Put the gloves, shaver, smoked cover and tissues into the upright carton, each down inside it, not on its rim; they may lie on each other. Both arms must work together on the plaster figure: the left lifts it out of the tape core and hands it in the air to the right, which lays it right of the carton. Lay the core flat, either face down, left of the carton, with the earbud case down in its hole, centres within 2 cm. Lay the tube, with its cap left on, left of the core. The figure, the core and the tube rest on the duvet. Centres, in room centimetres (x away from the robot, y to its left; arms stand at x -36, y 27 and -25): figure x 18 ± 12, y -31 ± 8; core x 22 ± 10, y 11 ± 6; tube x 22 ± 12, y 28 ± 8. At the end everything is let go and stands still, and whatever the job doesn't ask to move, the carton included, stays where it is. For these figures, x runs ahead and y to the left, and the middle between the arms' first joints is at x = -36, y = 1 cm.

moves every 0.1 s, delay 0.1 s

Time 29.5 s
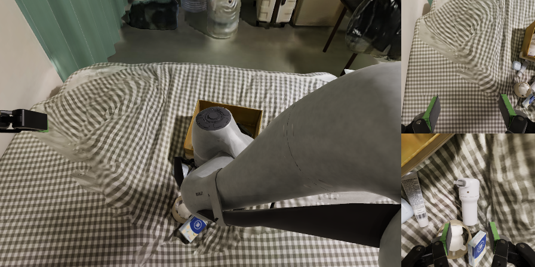C556 R507690322503600495571495430059e551539265 L416602322498587550600500505088e442560172

R503553495
R503551495
R501544495
R499535497
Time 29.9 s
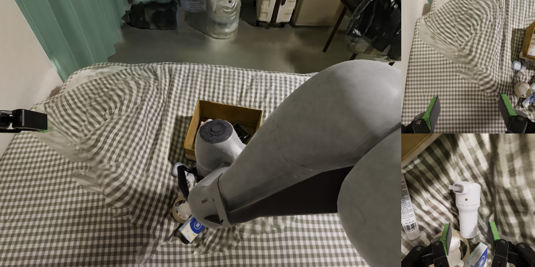C556 R509702320502600494572494431059e549543273 L416602322498587550600500505088e442560172

R498528500
R498519502
R498513502
R498509502
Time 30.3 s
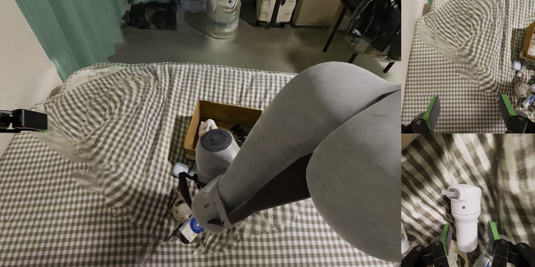C556 R509707320502600494572494431059e547546278 L416602322498587550600500505088e442560172

R499507502
R499506500501501499460
R499505500500501500460
R500503500500501500460
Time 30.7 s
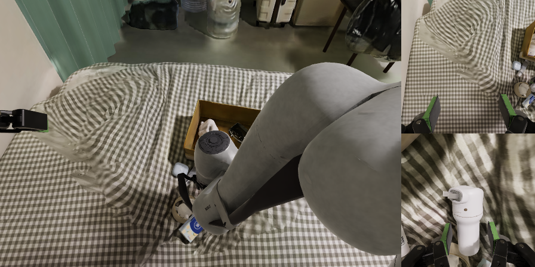C556 R508709321503600495572494430043e546547279 L416602322498587550600500505088e442560172

R501501500500501500460
R501501499500501500460
R501501499500500500460
R501501499500500500460
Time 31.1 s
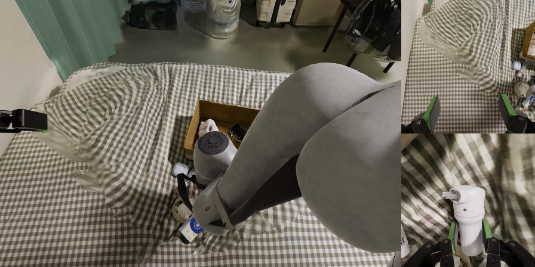C556 R508709321503600495571495430041e546547280 L416602322498587550600500505088e442560172

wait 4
R505494503
R510486508
R510463508
R509440507
R506425504
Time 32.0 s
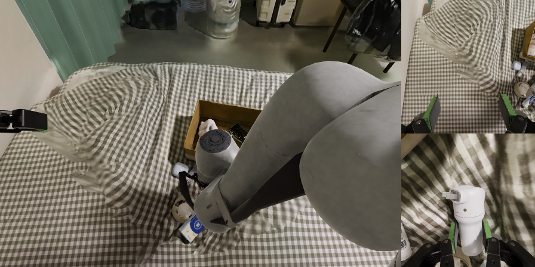C556 R510706323502600495570494429041e548545276 L416602322498587550600500505088e442560172

R503417500
R503435495
R504457491
R505478488
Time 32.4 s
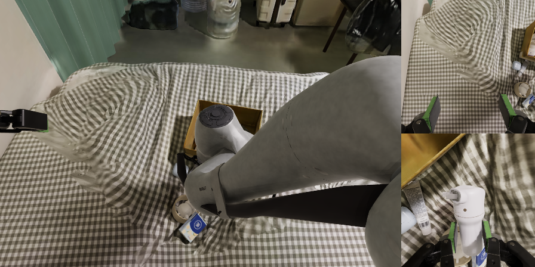C556 R509688326504600497570495429041e552538264 L416602322498587550600500505088e442560172

R504490488
R503493490497498501490
R501491493
R501490497
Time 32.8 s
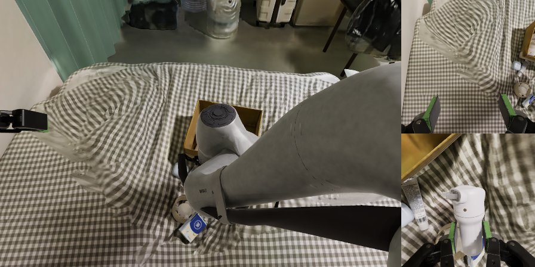C556 R510687323503600494571494430041e553537260 L416602322498587550600500505088e442560172

R501491499
R501494500
R500498499
hold
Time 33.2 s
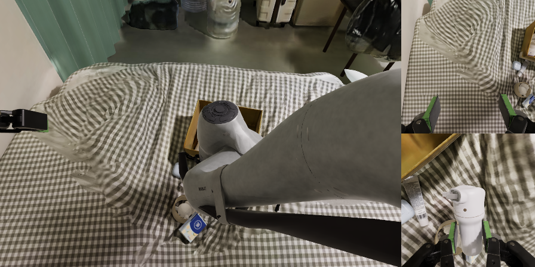C556 R511685323503600495572494430041e554536258 L416602322498587550600500505088e442560172

R499503500
R499503501
R499502501
R499502502
R499502502
R499502502
R499502502
R499502502
R501487510499507500490
R503473518498514499490
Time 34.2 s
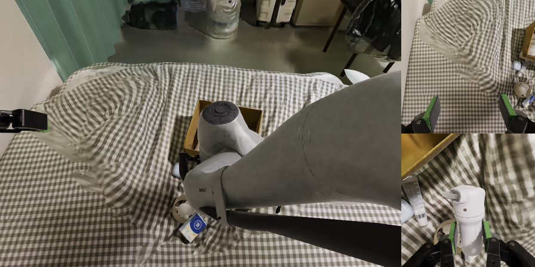C556 R511685322503600494571494430041e554536257 L416602322498587550600500505088e442560172

R508454535496524497490
R513440549495531496490
R517445566495536495490
R519457577494539495490
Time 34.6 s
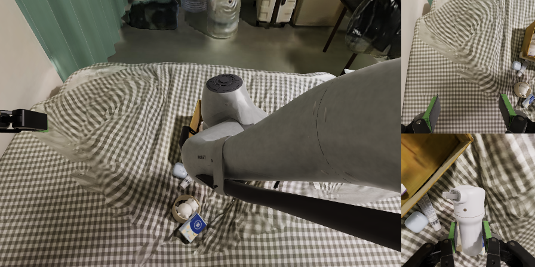C556 R514672334503599489551489415041e556536259 L416602322498587550600500505088e442560172

R519477582493540495490
R518495586492541495490
R513521572492532495490
R508539558493524495490
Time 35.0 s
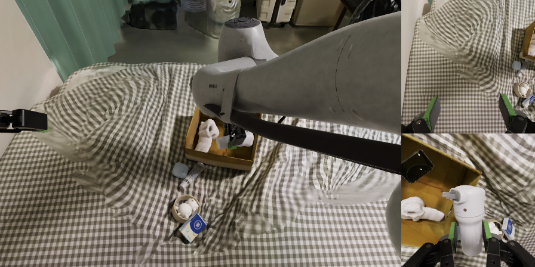C556 R521665358499598482513482402041e556541271 L416602322498587550600500505088e442560172

R503552536495514496490
R500557519497508496490
R499556511500505496490
R500554507501503496490
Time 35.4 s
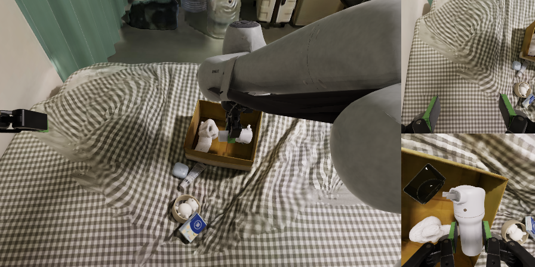C556 R520680363498597477506477403041e555548285 L416602322498587550600500505088e442560172

R502548507502502495490
R503544507502502495490
R504539508502501495490
R505535510502501495490
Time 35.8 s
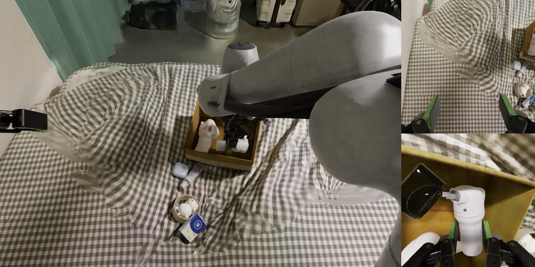C556 R520694363497597477504477403041e554554292 L416602322498587550600500505088e442560172

R504524510502501494490
R504514510502500494490
R503507509503500494490
R503502508503500495490
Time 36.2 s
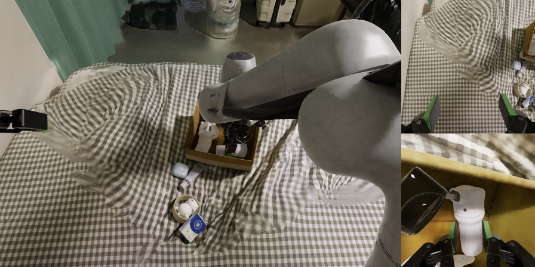C556 R520699364497597476504476403041e553557295 L416602322498587550600500505088e442560172

R504501507503500495514
R505502506502501495512
R504502505502501495512
R502502503501501497507
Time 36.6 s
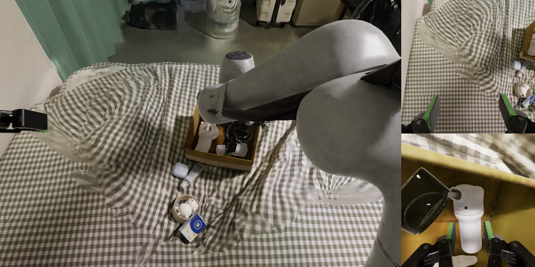C556 R521699365500598478503478402053e553557295 L416602322498587550600500505088e442560172

R501503502
R501503501
R501503501
R501503501
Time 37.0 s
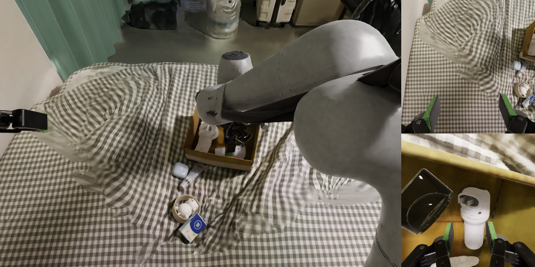C556 R521699366501598479503479402053e552557295 L416602322498587550600500505088e442560172

R501503501
R501502501
R501502501
R501502501
R501502501
R501502501
R501502501
R501502501
R501502501
R501502501
R501502501
R501502501
R501502501
R501502501
R501502501
R501502501
R500485499
R500468496
R498440492
R497416485
R492411471499491501535
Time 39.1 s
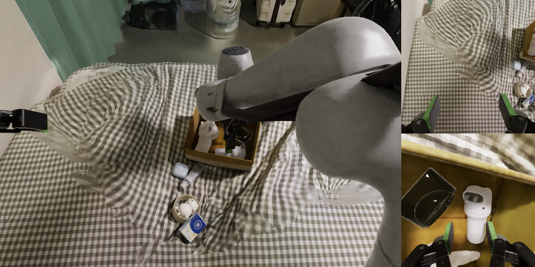C556 R521691367502598479503479402053e553554291 L416602322498587550600500505088e442560172

R485418458499483502535
R479444444499469505534
R477469435499459506522
R478487430498453506510
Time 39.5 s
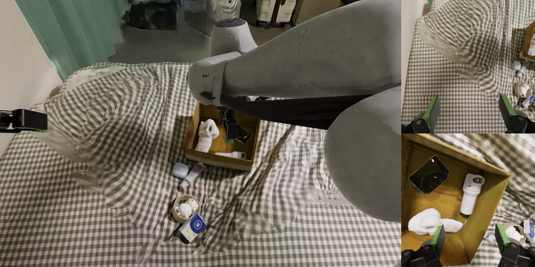C556 R515672360504598480525480405088e553545280 L416602322498587550600500505088e442560172

R479496429498450506500
R479498432500449506500
R480497434501448507500
R482495435501448506500
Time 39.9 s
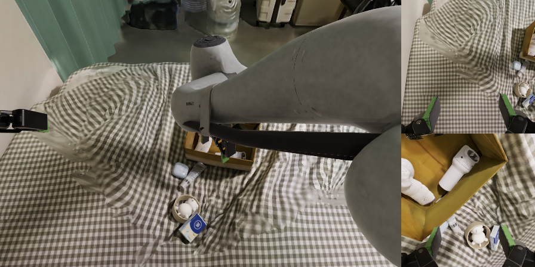C556 R507673343507598481568481429088e552541271 L416602322498587550600500505088e442560172

R484493435501448506500
R485493436502448506500
R485493437502448506500
R485494437502448506500
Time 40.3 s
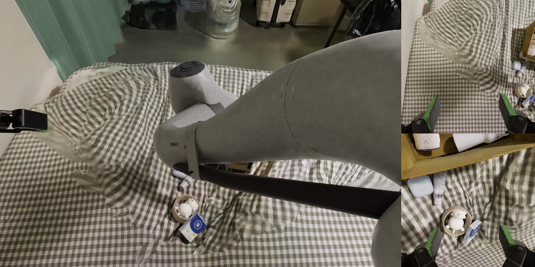C556 R499674327510598486595486473088e551538262 L416602322498587550600500505088e442560172

R486495437501448506500
R486496437501449507500
R486497438500450507500
R493504450500450507500
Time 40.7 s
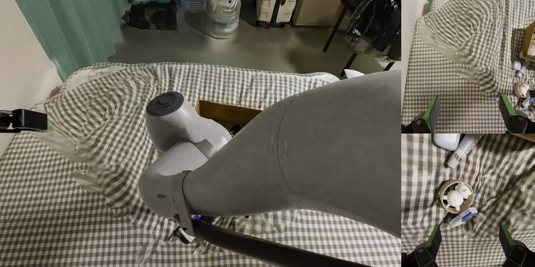C556 R491675312511599492596491525088e551536253 L416602322498587550600500505088e442560172

R499511462500450507500
R506516476500457507500
R510517484500464506500
R511511489499477504500
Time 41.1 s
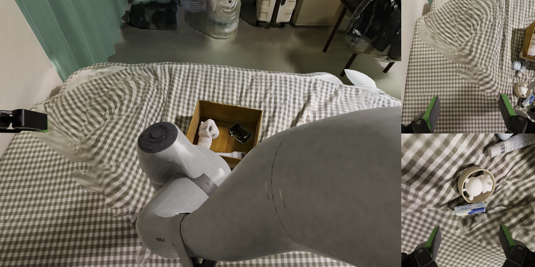C556 R489679305508600497575496566088e551535250 L416602322498587550600500505088e442560172

R510506491499487502500
R508502493499494501500
R507500494499496501500
R507500494
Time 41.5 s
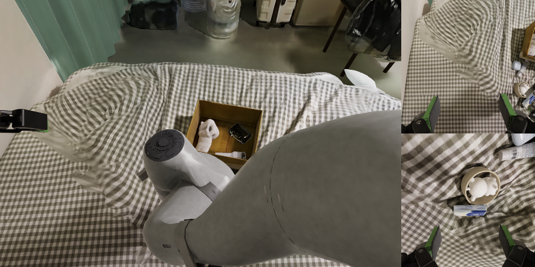C556 R489681305507600497569497573088e551535250 L416602322498587550600500505088e442560172

R507500494
R507500494
R506499495
R504497497
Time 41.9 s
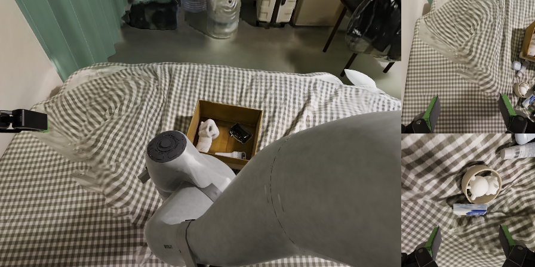C556 R491682304507600496567499574088e551535250 L416602322498587550600500505088e442560172

R503495499
R502495500
R501496500
R501497499
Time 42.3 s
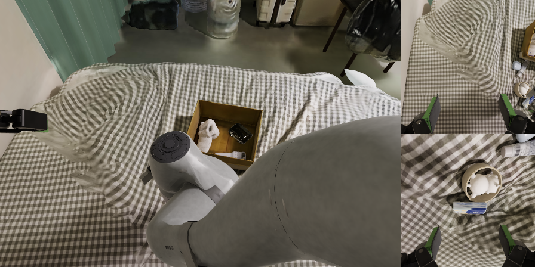C556 R491681304506600497567499574088e551535249 L416602322498587550600500505088e442560172

hold
hold
R499501498
R499501499
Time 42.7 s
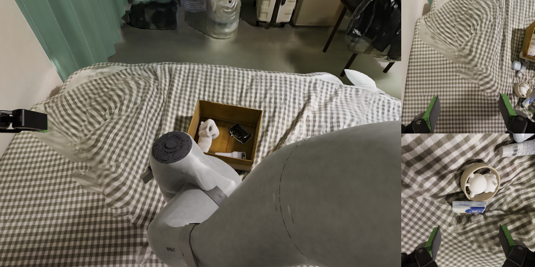C556 R492681303506600497567498574088e551535248 L416602322498587550600500505088e442560172

R499501499
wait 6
R497512501502503498500
R496524501503505497500
R497541502503505497500
R497555503502504499500
R498554503
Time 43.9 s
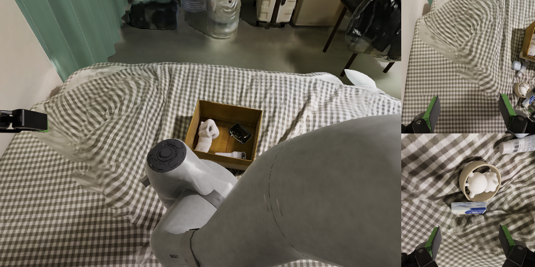C556 R492687303509600499569494572088e549537254 L416602322498587550600500505088e442560172

R499547504
R499538505
R497530507
R495520506
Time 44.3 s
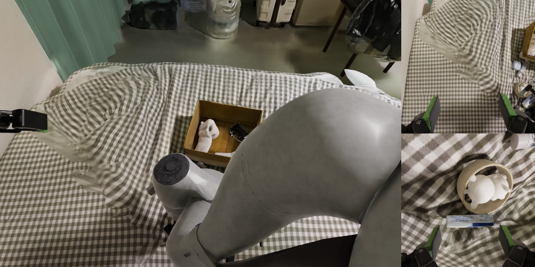C556 R493699302509600497570496571088e544540265 L416602322498587550600500505088e442560172

R494512505
R494507504
R495504505
R496504504503500500460
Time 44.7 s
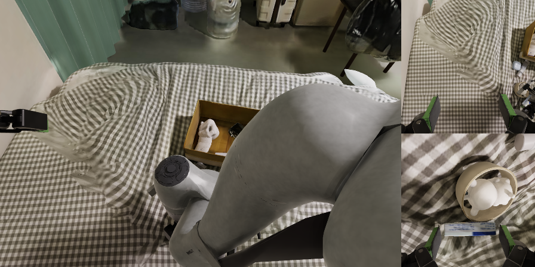C556 R492701302509600497570496571088e543542268 L416602322498587550600500505088e442560172

R497504504503500500460
R497504503502500500460
R498504501501500500460
R499504501500500500460
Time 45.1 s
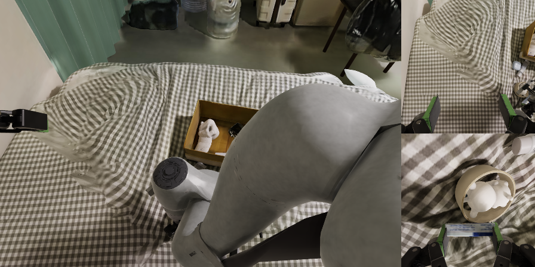C556 R492701303509600499570494571066e543542268 L416602322498587550600500505088e442560172

R499503501500500500460
R499502500500500501460
R499502500
hold
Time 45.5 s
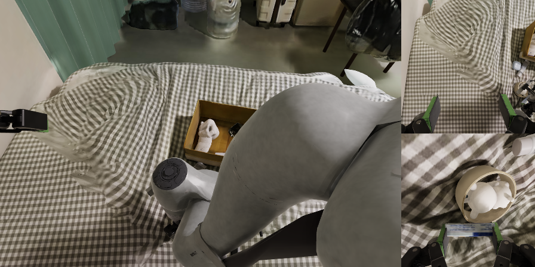C556 R492702304509600499570494571066e542543269 L416602322498587550600500505088e442560172

hold
hold
R500488499
R499475499
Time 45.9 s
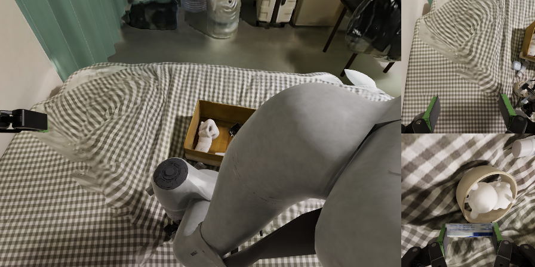C556 R492702304508600500570494571066e543542268 L416602322498587550600500505088e442560172

R499456499
R501437499
R505427500
R509425500501498498490
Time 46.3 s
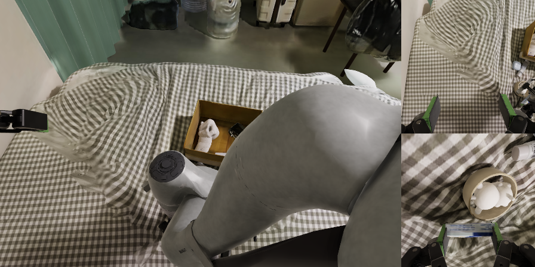C556 R488693304507600498571497570066e546539262 L416602322498587550600500505088e442560172

R512443498501498498490
R512463495
R510480493
R510491490
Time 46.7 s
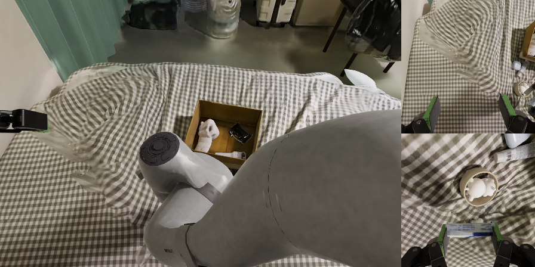C556 R489680306508600501571494570066e550535250 L416602322498587550600500505088e442560172

R509494490
R508493490
R507492493
R506492496
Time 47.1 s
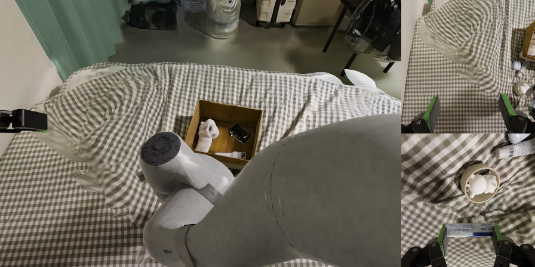C556 R490680304509600498570495571066e551535248 L416602322498587550600500505088e442560172

R505493499
R503495500
R501498500
hold
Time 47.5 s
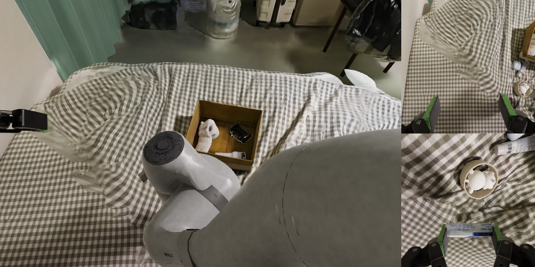C556 R492678303509600499570494571066e552535245 L416602322498587550600500505088e442560172

R498502500
R498503501
R498502501
R498502501
R498502501
R498502500
R498502500
R498502500
R500492513499504503490
R503481525499508505490
R508467547499513509490
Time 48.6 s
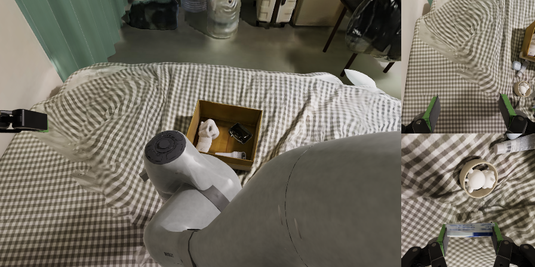C556 R492677305507600498572497569066e553534245 L416602322498587550600500505088e442560172

R513455563499517510490
R517457575499518511490
R519463580499517510490
R518475582499516510490
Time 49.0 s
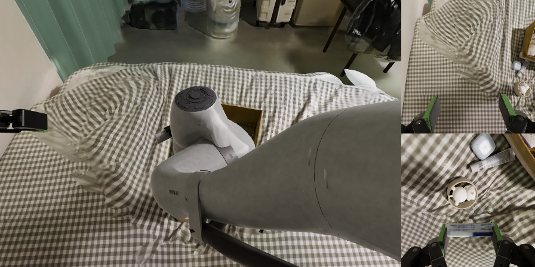C556 R496666325495600497583506555066e555534248 L416602322498587550600500505088e442560172

R516486583498515509490
R513494585497515509490
R511499587496515510490
R509509582496514510490
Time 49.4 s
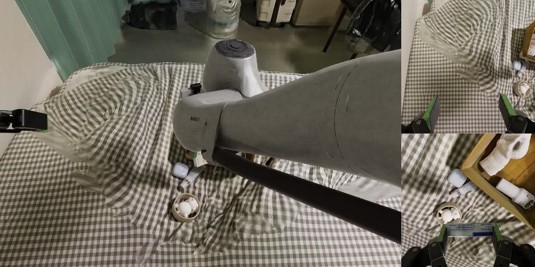C556 R503661352483598498590517539066e556537260 L416602322498587550600500505088e442560172

R508517575496513509490
R504532553496509506490
R500543534497505503490
R496551517
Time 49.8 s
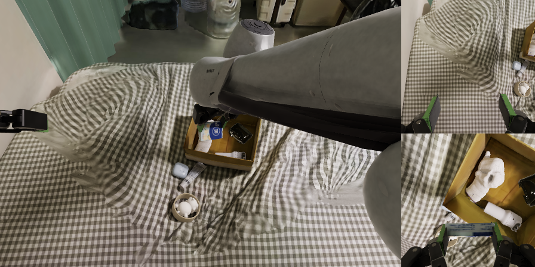C556 R506668366476597497592524530066e555542273 L416602322498587550600500505088e442560172

R495554508
R495548505
R495542505
R495535506
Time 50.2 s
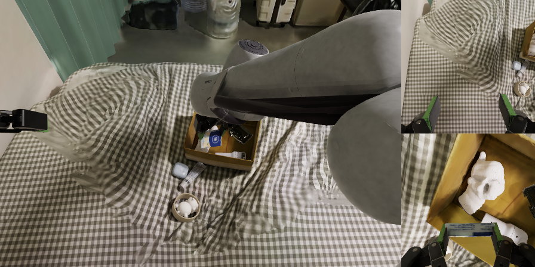C556 R506684367476597495593524529066e554547283 L416602322498587550600500505088e442560172

R496531508
R495521508
R495512508
R495504507
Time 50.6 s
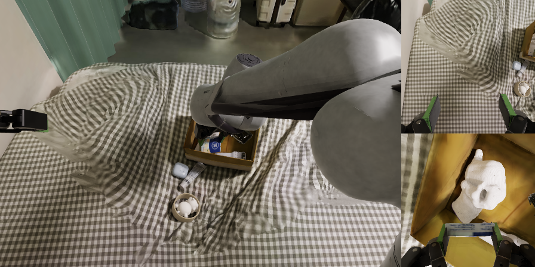C556 R506691368476597495593524529066e553551288 L416602322498587550600500505088e442560172

R495500506
R496499505502499500514
R496500504502499500512
R497500503501500500512
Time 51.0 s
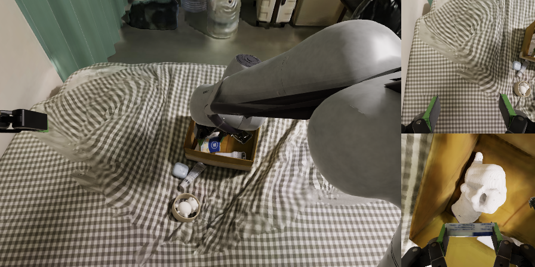C556 R505691369476597496592524530070e552551288 L416602322498587550600500505088e442560172

R498501502501500500507
hold
hold
R501502500
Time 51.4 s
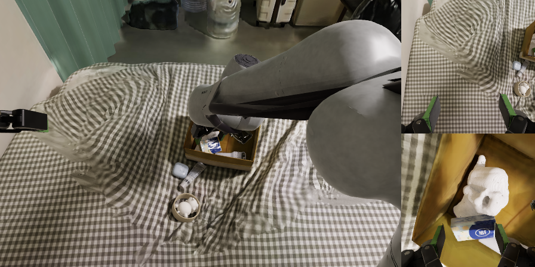C556 R504691369476597497592524530078e552551288 L416602322498587550600500505088e442560172

hold
hold
hold
hold
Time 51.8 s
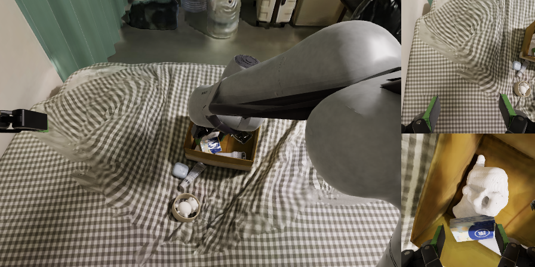C556 R505692369476597497592524530078e552551288 L416602322498587550600500505088e442560172

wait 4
R500482498 L511511500497503501462
R499465495 L522521499495506503462
R504440490499501500510 L541540499490511505463
R509420483498502500510 L555555498487515507480
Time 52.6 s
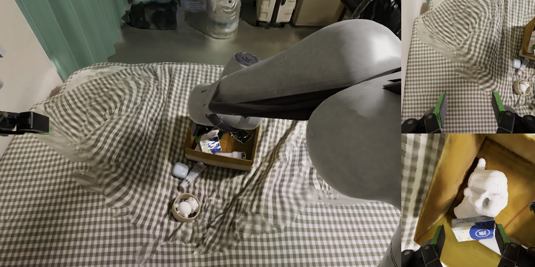C556 R504687370475597498592524531078e553549285 L420605322498588547600502500053e440559173

R524420479489514500510 L564565498485518508500
R537428475480527500500 L567568499484518508500
R551444473474536499500 L568569500484518508500
R558455477471540500500 L568569501484517507500
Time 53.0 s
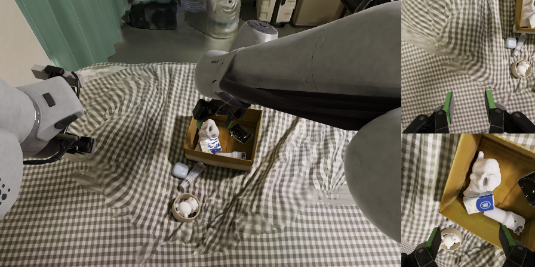C556 R511665366473596489595528511088e557542275 L439623320497594533597511480049e436553180

R560461480470541500500 L568570501483517507500
R559463481469542500500 L569570502483517507500
R557462482469542500500 L569570502483517507500
R556460482469542500500 L570569503482517507500
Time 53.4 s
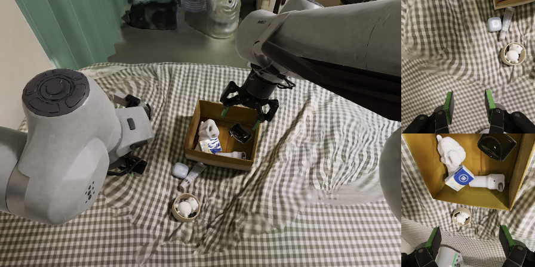C556 R528654361464589474590526464088e562540271 L458643319492598519590515460049e436541198

R555459481469542499500 L571569503482517507500
R554458481468541499500 L571569504482517508500
R547463483472536499500 L569571505482517508500
R539469485476531499500 L568572505482517509500
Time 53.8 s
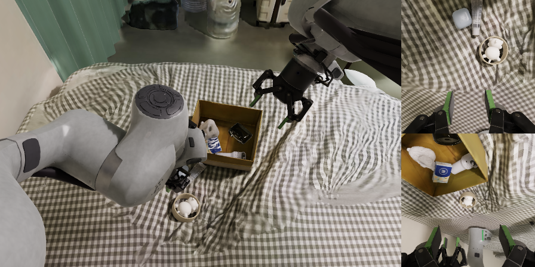C556 R544642357450580466568512427088e567540271 L479662318486599505579514441049e442534226

R524480489484520498500 L550579503483516508500
R511488490489512498500 L532585501484515507500
R503493492493506497500 L510578499487511506500
R500495492494504497500 L498567498490508504500
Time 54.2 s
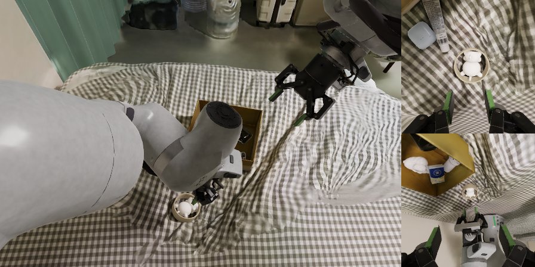C556 R550639356444576466556505418088e569540270 L491684317478597492567509426049e449537256

R500495493495504497500 L494542501494504503500
R501495493495504498500 L494520503498502502500
R501495493496503498500 L496505505
R503496495497502498500 L497498504
